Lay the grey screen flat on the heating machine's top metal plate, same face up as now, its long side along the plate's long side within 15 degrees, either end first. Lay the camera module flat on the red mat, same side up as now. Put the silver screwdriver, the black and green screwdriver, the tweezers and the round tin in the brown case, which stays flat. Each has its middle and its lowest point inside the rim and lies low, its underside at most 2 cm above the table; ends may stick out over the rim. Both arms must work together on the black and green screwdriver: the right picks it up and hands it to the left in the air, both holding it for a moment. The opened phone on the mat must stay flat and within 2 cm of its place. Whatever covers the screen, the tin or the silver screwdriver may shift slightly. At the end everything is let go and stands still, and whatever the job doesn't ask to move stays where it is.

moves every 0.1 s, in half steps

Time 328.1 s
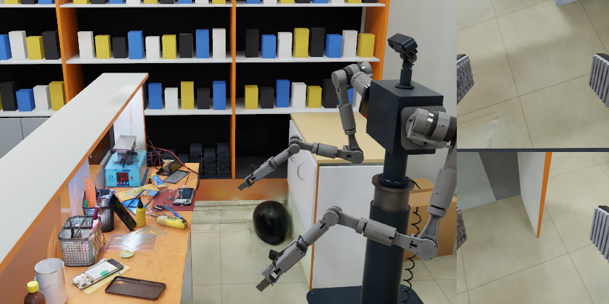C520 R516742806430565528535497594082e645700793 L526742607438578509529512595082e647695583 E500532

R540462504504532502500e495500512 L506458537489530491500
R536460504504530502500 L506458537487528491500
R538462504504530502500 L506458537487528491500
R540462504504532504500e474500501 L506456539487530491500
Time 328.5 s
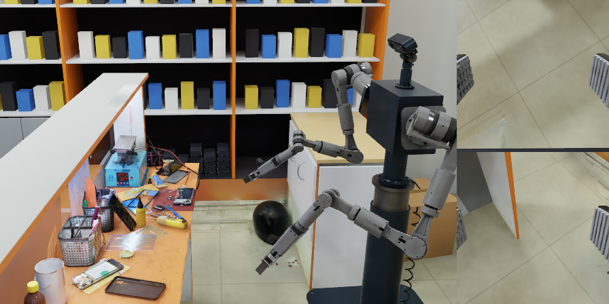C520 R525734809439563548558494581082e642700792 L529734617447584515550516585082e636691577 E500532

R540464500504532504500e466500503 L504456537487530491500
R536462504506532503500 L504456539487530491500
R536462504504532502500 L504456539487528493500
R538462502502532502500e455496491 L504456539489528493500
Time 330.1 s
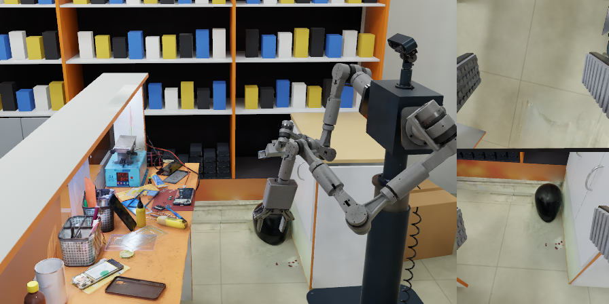C520 R553710815497553585600496507082e609693785 L536715643483597514597514522074e595670586 E500532

R512500503504520502500e451488525 L503498514493518493500
R505496507504520502500 L503498514491518493500
R506500503502518500500 L501498514492516495496
R508502501502518500500e464488514 L501498512494514495500
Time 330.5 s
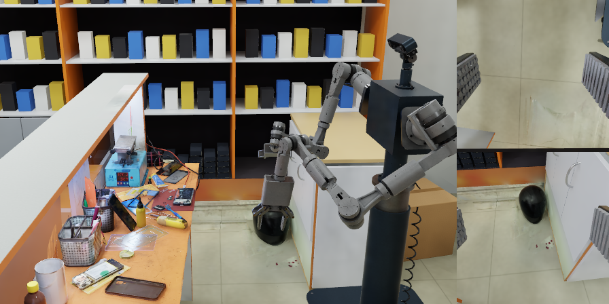C520 R555710815510551585600497490082e601691786 L537715647489599511599510508073e590667591 E500532

R508502503502516500500e461488524 L501498510494514495500
R503500506502512500500 L501498510494512497500
R504502502500508500500 L499498506496508498500
R506502503500508500500 L500500504496508498500
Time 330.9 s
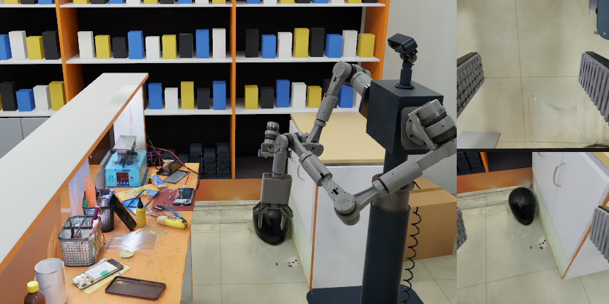C520 R556709816517550585598499481082e596689788 L538715649493599508600507499070e587665594 E500532

R506502503502510500500e483494510 L500500504496508498500
R504504500502508500500e481494512 L499498506496508498500
R504502504500508500500 L499498506494508497500
R504502504500508500500 L501500506496508498500
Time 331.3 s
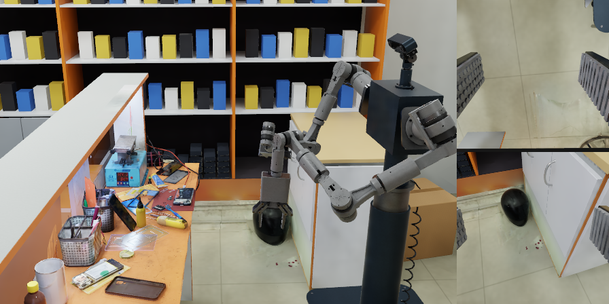C520 R558709816523550584596500474082e593688789 L538715651495600506600505492070e585663597 E500532

R504504502502508500500 L500498504496508498500
R506504501500508498500 L500498502496508498500
R504502500500508498500 L500498504496508498500
R504502502502508500500 L500500504496508498500
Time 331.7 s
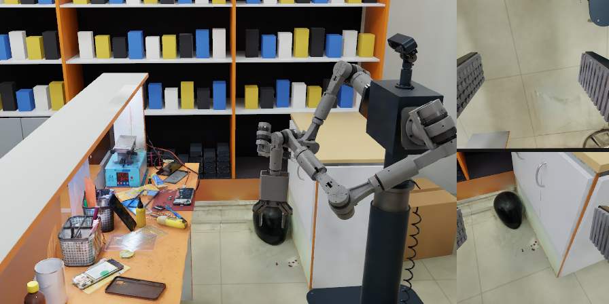C520 R559709816529549582594500467082e591686788 L539715652498600503599503486070e584661599 E500532

R506504503500508500500 L499500506496508498500
R506504503500510500500 L499498506496508498500
R506502503502510500500 L499498506496508498500
R504502502
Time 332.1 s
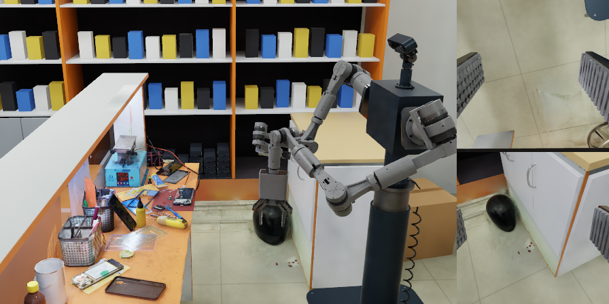C520 R560709816535548581592501460082e590685787 L539715654500600501598500480070e582660602 E500532

Re495500510
R500504502e497500510 L498498496
R498504502
hold
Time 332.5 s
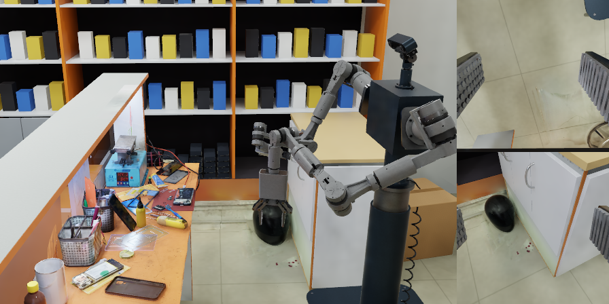C520 R560709816535548580591501459082e589685788 L539715654500600501598500480070e582660602 E500532

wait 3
B505500500
B510501500
B515501500
B517502500
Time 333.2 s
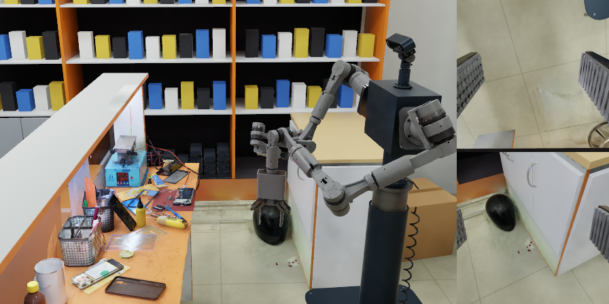C520 R558710816535548580591501459082e587685788 L537715654500600501598500480070e580660602 E500532

B518502500
B518502500
B518502500
B518502500
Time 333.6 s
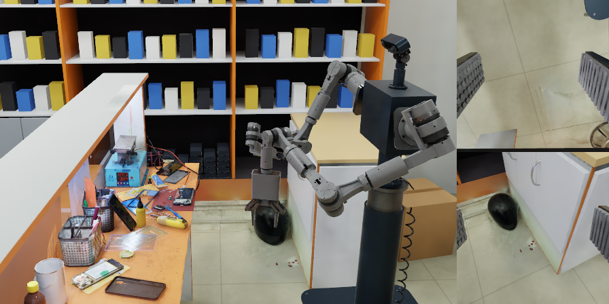C520 R553710815535548580591501459082e582685787 L532715653500600501598500480070e575660601 E500532

B518502500
B518502500
B518502500
B518502500
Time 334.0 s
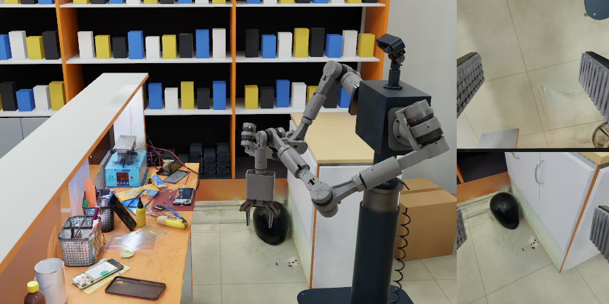C520 R548710814535548580591501459082e577685786 L527715652500600501598500480070e570660600 E500532

B518502500
B518502500
B518502500
B518502500
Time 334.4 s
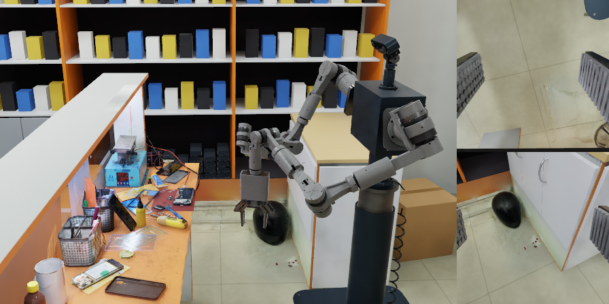C520 R543710813535548580591501459082e573685785 L523715651500600501598500480070e566660599 E500532

B518502500
B518502500
B518502500
B518502500
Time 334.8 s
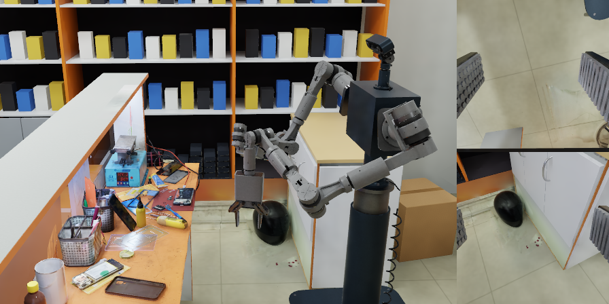C520 R538710812535548580591501459082e568685784 L518715650500600501598500480070e561660598 E500532

B518503500
B518503500
B518502500
B518502500
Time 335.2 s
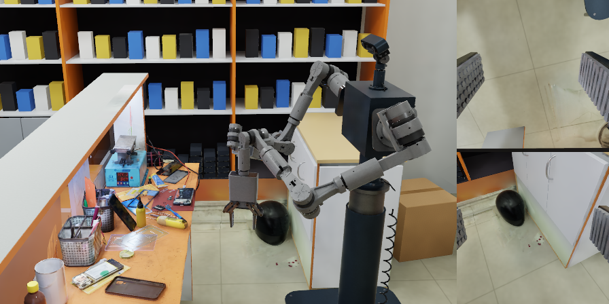C520 R533710811535548580591501459082e563685783 L513715649500600501598500480070e556660597 E500532

B518502500
B518502500
B518502500
B518502500
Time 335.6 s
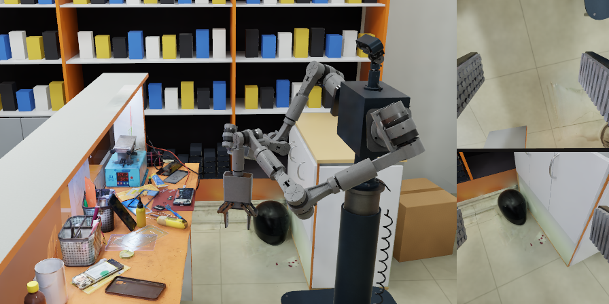C520 R529710810535548580591501459082e558685782 L508715648500600501598500480070e551660596 E500532

B518502500
B518502500
B518502500
B518502500
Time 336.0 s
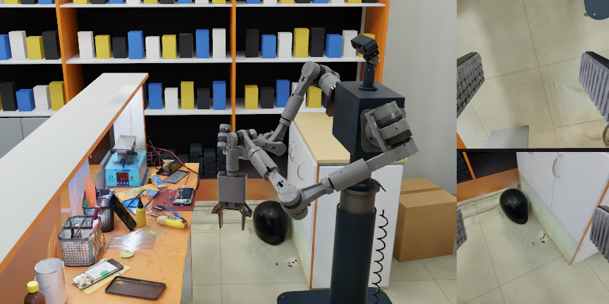C520 R524710809535548580591501459082e553685781 L503715647500600501598500480070e546660595 E500532

B518502500
B518502500
B518503500
B518503500
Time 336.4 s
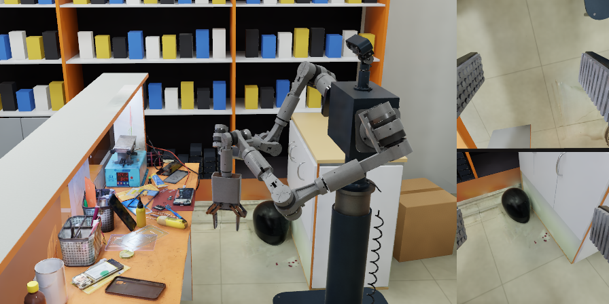C520 R519710808535548580591501459082e549685780 L498715646500600501598500480070e541660594 E500532

B518502500
B518502500
B518502500
B518502500
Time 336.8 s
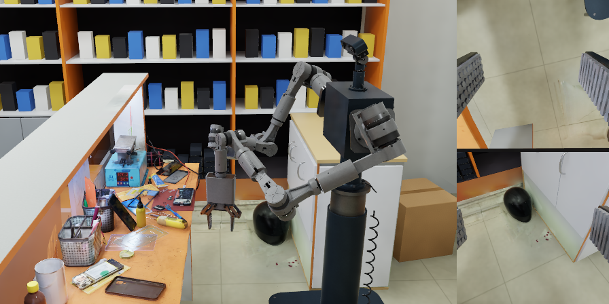C520 R514710807535548580591501459082e544685780 L494715645500600501598500480070e537660593 E500532

B518502500
B518502500
B518502500
B518502500
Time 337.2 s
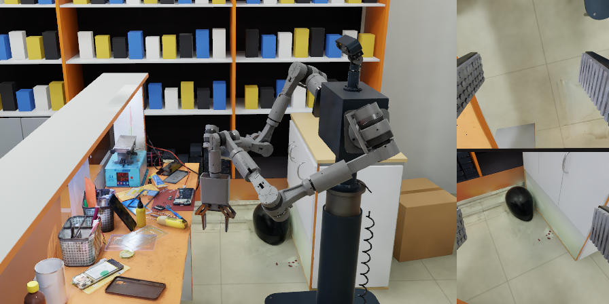C520 R509710807535548580591501459082e539685779 L489715645500600501598500480070e532660593 E500532

B518502500
B518502500
B518502500
B518502500
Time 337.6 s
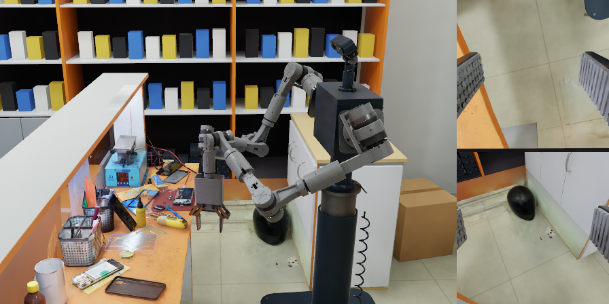C520 R505710806535548580591501459082e534685778 L484715644500600501598500480070e527660592 E500532

B518503500
B518503500
B518503500
B518502500
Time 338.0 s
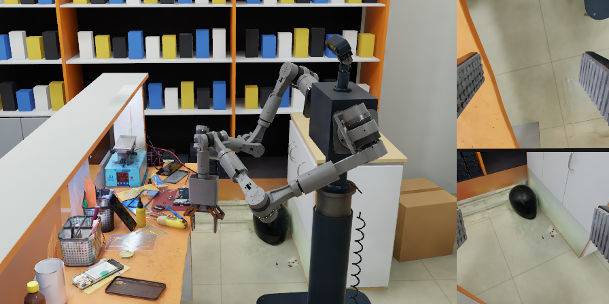C520 R500710805535548580591501459082e529685777 L479715643500600501598500480070e522660591 E500532

B518502500
B518502500
B518502500
B518502500
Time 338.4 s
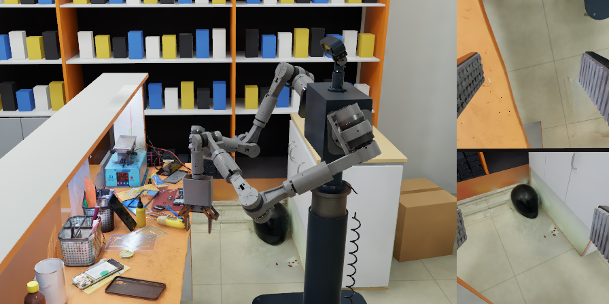C520 R495710804535548580591501459082e524685776 L474715642500600501598500480070e517660590 E500532

B518502500
B518502500
B518502500
B518502500
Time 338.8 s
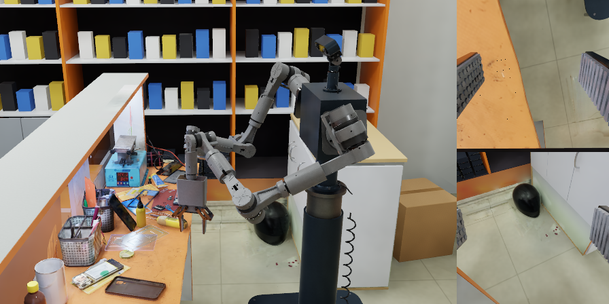C520 R490710803535548580591501459082e520685775 L470715641500600501598500480070e513660589 E500532

B518502500
B518502500
B518502500
B518502500
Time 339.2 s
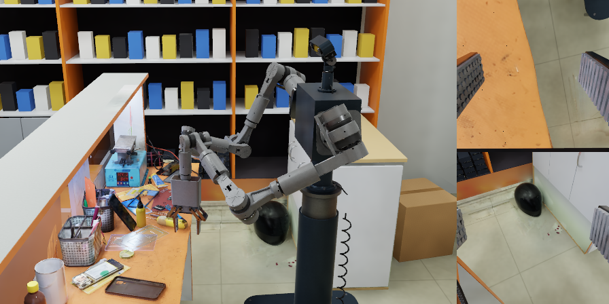C520 R485710802535548580591501459082e515685774 L465715640500600501598500480070e508660588 E500532

B518502500
B518502500
B518502500
B518502500
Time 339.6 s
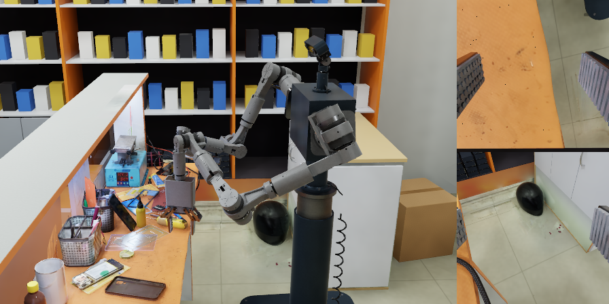C520 R480710801535548580591501459082e510685773 L460715639500600501598500480070e503660587 E500532

B518502500
B518503500
B518503500
B518502500
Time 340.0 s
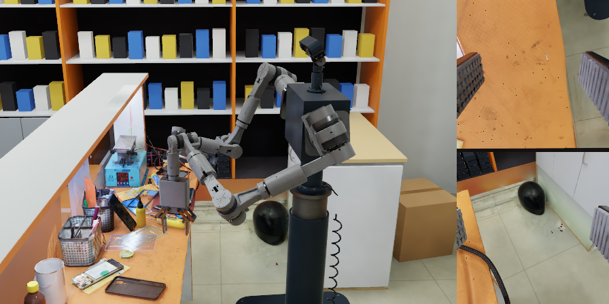C520 R476710800535548580591501459082e505685772 L455715638500600501598500480070e498660586 E500532

B518502500
B518502500
B518502500
B518502500
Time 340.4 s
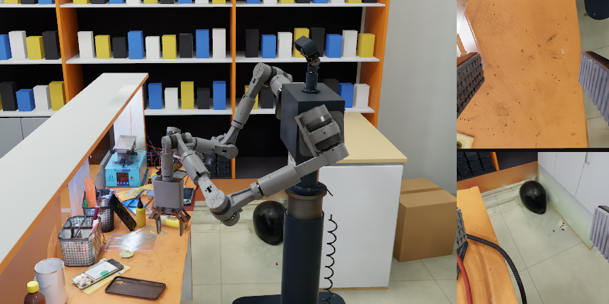C520 R471710799535548580591501459082e500685771 L450715637500600501598500480070e493660585 E500532

B518502500
B518502500
B518502500
B518502500
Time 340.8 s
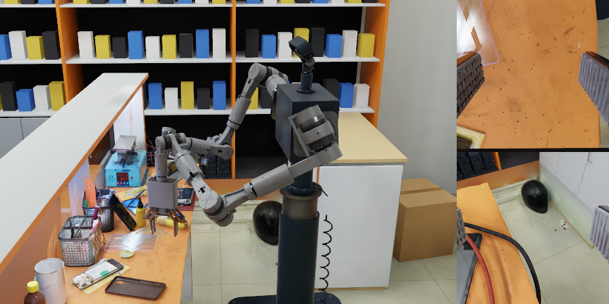C520 R466710798535548580591501459082e495685770 L445715636500600501598500480070e488660584 E500532

B518502500
B518502500
B518502500
B518503500
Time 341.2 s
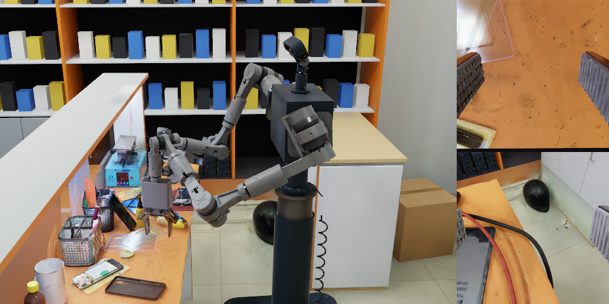C520 R461710798535548580591501459082e491685770 L441715636500600501598500480070e484660584 E500532

B518503500
B518502500
B518502500
B518502500
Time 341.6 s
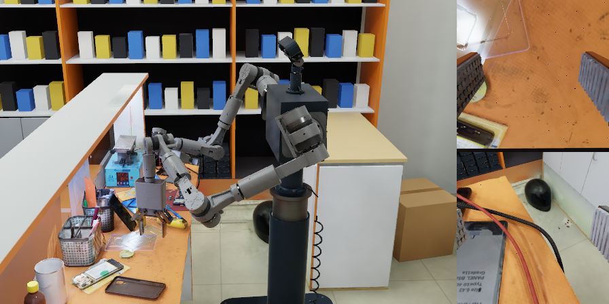C520 R456710797535548580591501459082e486685769 L436715635500600501598500480070e479660583 E500532

B519502500
B519502500
B518502500
B518502500
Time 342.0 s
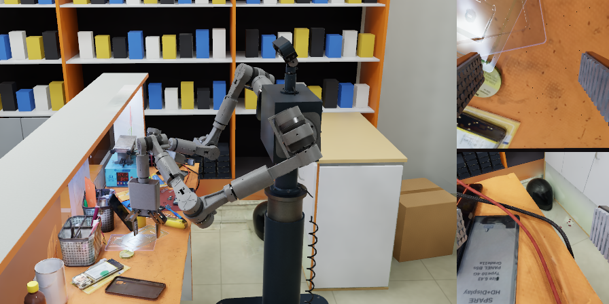C520 R451710796535548580591501459082e481685768 L431715634500600501598500480070e474660582 E500532

B518502500
B518502500
B513502500
B508502500
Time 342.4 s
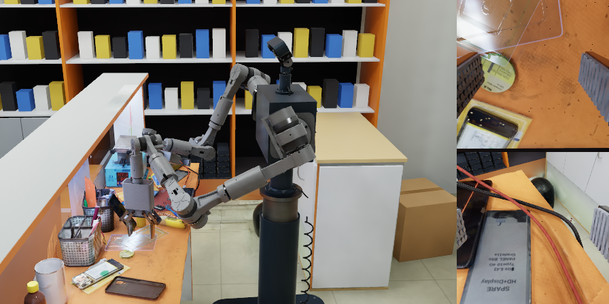C520 R447710795535548580591501459082e477685767 L426715633500600501598500480070e470660581 E500532

hold
hold
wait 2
L484514496e498498502
L453540483e496494502
